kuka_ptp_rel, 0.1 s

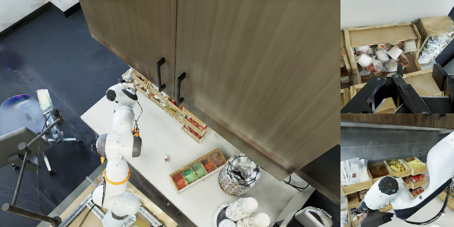R joints 23 25 16 -103 -69 163 96, 610 493 151, 65 28 -71, -10 95 28, 48. Camera -15 -375 1722, 35 29 -89, 64 -77 0

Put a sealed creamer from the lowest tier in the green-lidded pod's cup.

PTP_REL {A1 0.92, A2 1.14, A3 -1.44, A4 1.54, A5 -4.38, A6 0.97, A7 3.84}
GRIP(48.6)
